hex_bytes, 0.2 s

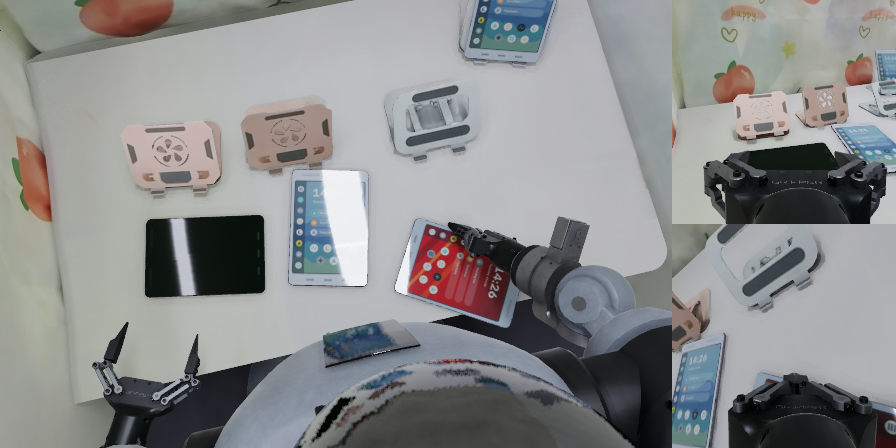R 199 994 185, -47 74 48, 84 55 -3, 0. L -250 865 10, 15 34 93, 99 0 -16, 102. Camera 1005, 0 98 18, 100 0 0

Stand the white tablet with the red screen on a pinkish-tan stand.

70F78E7DC8167E189EFFF800800800800800800000
